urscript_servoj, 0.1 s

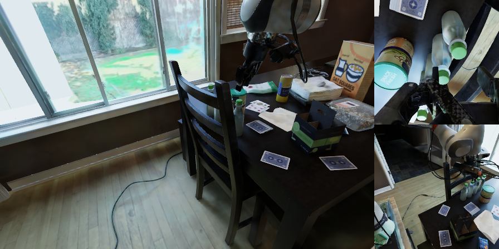R joints -16 10 8 -125 11 149 -36, 616 -69 219, 27 9 -96, -34 94 -1, 54. Camera 109 399 485, 77 -34 -54, -44 -89 -7
servoj([-0.2815, 0.1676, 0.1462, -2.1736, 0.1929, 2.6013, -0.6362])
rq_move(98)

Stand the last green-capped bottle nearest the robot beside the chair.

servoj([-0.3150, 0.0147, 0.1404, -2.2369, 0.2156, 2.4820, -0.6721])
rq_move(99)
